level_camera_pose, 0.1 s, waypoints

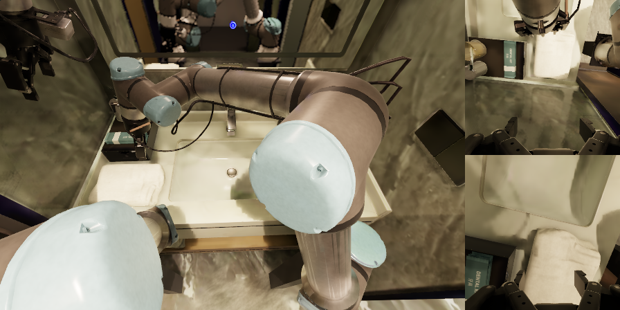R -309 569 441, -20 98 -5, 28 1 -96, 72. L -439 289 407, -32 95 -2, 14 3 -99, 88. Camera 751, 2 80 60, 100 -2 0
R423642360480598495528501404072 L390572352468595498514503401088

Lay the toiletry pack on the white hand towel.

R423640361479598494526500403071 L391565352466594498510502400088
